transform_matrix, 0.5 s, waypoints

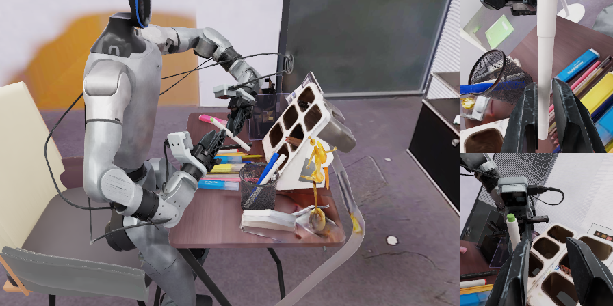R 202 -52 168, 41 83 38, 73 -55 41, 31. L 231 21 125, -24 -86 -46, -74 46 -48, 10. Camera 295 -835 654, -7 82 -57, 100 8 -1
right matrix: -0.548 0.727 0.414 0.202 -0.109 -0.553 0.826 -0.052 0.830 0.407 0.382 0.168; gripper: 0.031
left matrix: -0.627 -0.742 -0.237 0.231 -0.227 0.465 -0.856 0.021 0.745 -0.483 -0.460 0.125; gripper: 0.010

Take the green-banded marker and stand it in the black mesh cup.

right matrix: -0.584 0.730 0.354 0.197 -0.144 -0.523 0.840 -0.049 0.799 0.440 0.410 0.169; gripper: 0.032
left matrix: -0.601 -0.773 -0.205 0.241 -0.173 0.376 -0.910 0.009 0.781 -0.511 -0.360 0.143; gripper: 0.000
